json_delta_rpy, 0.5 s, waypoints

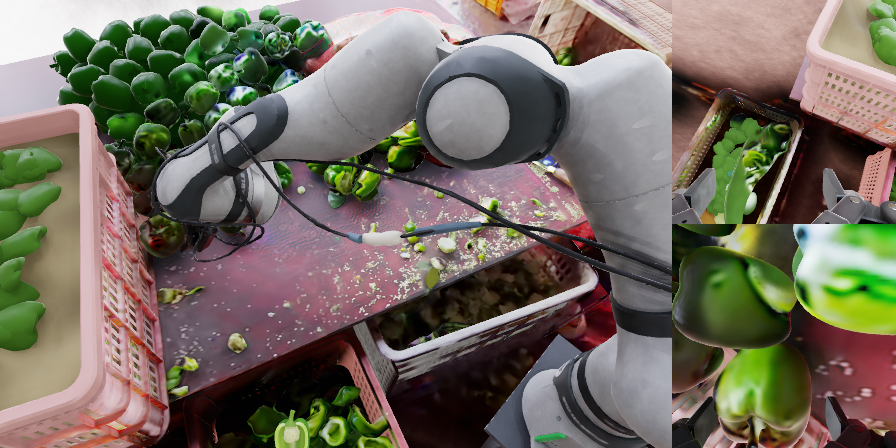R 736 -100 411, 36 49 -79, -89 -7 -45, 89. L 347 447 754, 48 1 -88, -1 -100 -2, 89. Camera 155 -11 1138, 41 -40 -82, -69 -73 1

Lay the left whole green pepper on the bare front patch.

{"right": {"position": {"x": 15.7, "y": 11.7, "z": -19.8}, "rotation": {"roll": -0.6, "pitch": -1.2, "yaw": -0.8}, "grip": 0.99}}
